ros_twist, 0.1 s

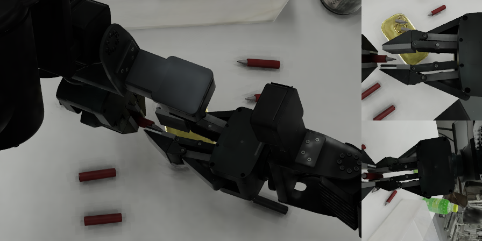R 436 39 105, 47 77 -43, 86 -52 0, 18. L 458 77 91, -6 -36 -93, -87 47 -13, 11. Camera 179 175 856, 33 -19 -93, -8 -98 17

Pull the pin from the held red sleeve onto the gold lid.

right_twist: {linear: {x: 0.000, y: 0.000, z: 0.000}, angular: {x: 0.00, y: 0.00, z: 0.00}}
right_gripper: {position: 0.010}
left_twist: {linear: {x: 0.000, y: 0.000, z: 0.000}, angular: {x: 0.00, y: 0.00, z: 0.00}}
left_gripper: {position: 0.000}
